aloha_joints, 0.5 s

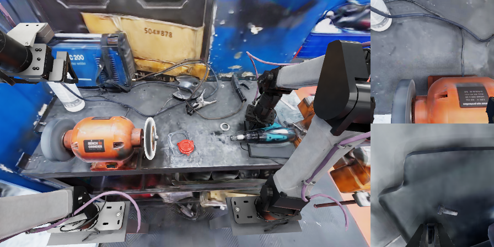R joints -10 109 63 -47 1 15, 305 -315 22, -4 -1 -100, -42 -91 2, 5. L joints 12 74 90 -79 6 11, 271 300 303, 45 -1 -89, -1 -100 1, 90. Camera -50 0 563, 57 -5 -82, -4 -100 3
[0.209, 1.292, 1.562, -1.387, 0.107, 0.198, 1.00, -0.176, 1.894, 1.106, -0.824, 0.013, 0.261, 0.05]

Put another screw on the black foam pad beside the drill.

[0.209, 1.292, 1.562, -1.387, 0.107, 0.198, 1.00, -0.171, 1.888, 1.108, -0.806, 0.002, 0.246, 0.17]
